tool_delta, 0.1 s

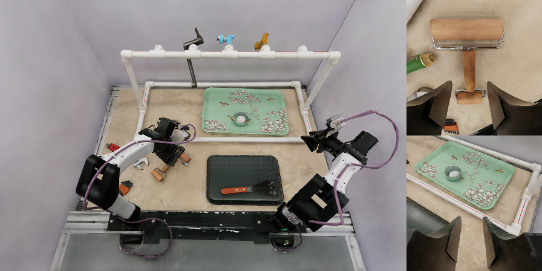R 411 784 463, -48 25 84, 87 0 49, 34. L -172 928 430, 21 95 22, 73 0 -69, 56. Camera 998, -2 86 51, 100 2 0

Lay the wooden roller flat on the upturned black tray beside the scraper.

R500500500500500500499 L499499499500501500501
